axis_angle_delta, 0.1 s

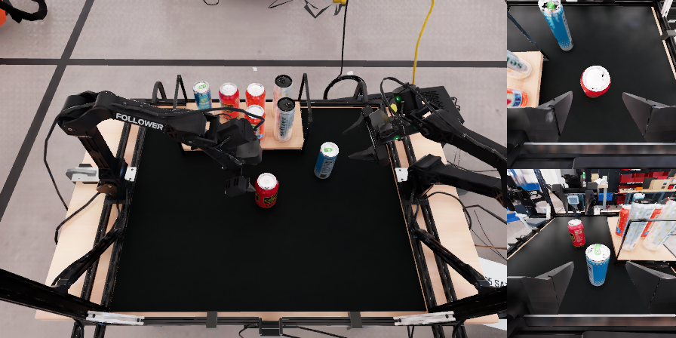R 80 -236 158, -8 90 -43, 100 8 -2, 79. L -22 41 153, -4 -57 -82, -100 6 1, 78. Camera -482 38 963, 51 0 -86, 0 -100 0

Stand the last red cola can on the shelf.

right position: 0.0 0.0 0.0; rotation: 0.29 -0.90 0.31 0.1
left position: 0.0 -0.5 -0.6; rotation: -0.89 0.45 -0.12 0.1; gripper: 8.0
